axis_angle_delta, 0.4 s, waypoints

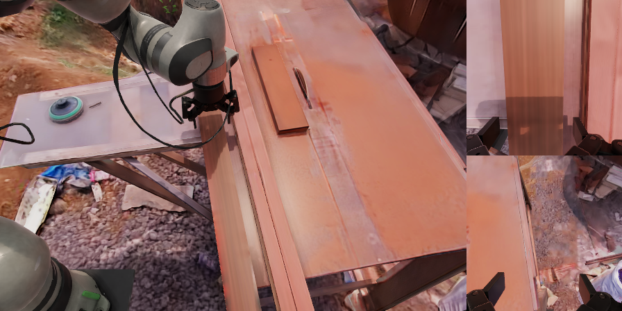R 348 -541 385, 46 0 -89, -3 -100 -2, 88. L 464 194 35, 0 -1 -100, 17 -99 1, 88. Camera -132 129 726, 58 1 -82, 1 -100 0

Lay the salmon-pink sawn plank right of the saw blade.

left position: -0.4 -3.3 1.9; rotation: 0.99 -0.11 -0.05 0.5
